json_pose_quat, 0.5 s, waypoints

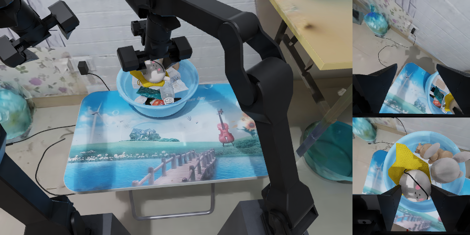R 405 36 158, 24 17 -96, 32 -94 -8, 51. L 430 294 236, 55 9 -83, 51 -82 25, 86. Camera -97 9 578, 61 -4 -79, -8 -100 -1
{"right": {"position": [0.405, 0.036, 0.158], "rotation": [0.063, -0.976, -0.157, -0.135], "gripper": 0.051}, "left": {"position": [0.430, 0.294, 0.236], "rotation": [0.045, 0.910, 0.294, 0.289], "gripper": 0.086}}

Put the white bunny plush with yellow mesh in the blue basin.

{"right": {"position": [0.413, 0.060, 0.154], "rotation": [0.071, -0.973, -0.165, -0.145], "gripper": 0.045}, "left": {"position": [0.430, 0.294, 0.237], "rotation": [0.045, 0.910, 0.293, 0.290]}}
